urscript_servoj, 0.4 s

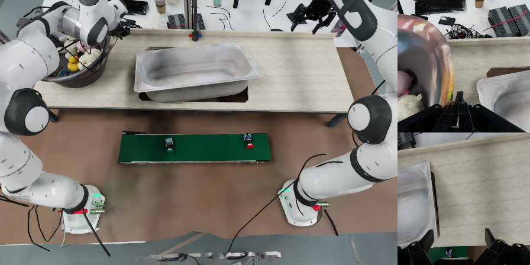R joints 4 2 -1 -84 5 91 10, 580 -472 498, 8 9 -99, -11 -99 -10, 88. L joints -13 14 -5 -98 16 137 -24, 716 332 361, 48 3 -88, -5 -100 -6, 0. Camera -158 -7 1126, 42 -3 -91, -3 -100 2
servoj([0.0742, 0.0392, -0.0117, -1.4603, 0.0800, 1.5861, 0.1693]) # right
rq_move(1) # right
servoj([-0.2320, 0.2434, -0.0932, -1.7072, 0.2856, 2.3868, -0.4198]) # left
rq_move(255) # left

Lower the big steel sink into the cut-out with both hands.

servoj([0.1071, 0.1210, 0.0139, -1.4353, 0.0610, 1.6117, 0.1763]) # right
rq_move(20) # right
servoj([-0.2605, 0.2101, -0.1100, -1.7421, 0.2788, 2.3369, -0.4711]) # left
rq_move(212) # left
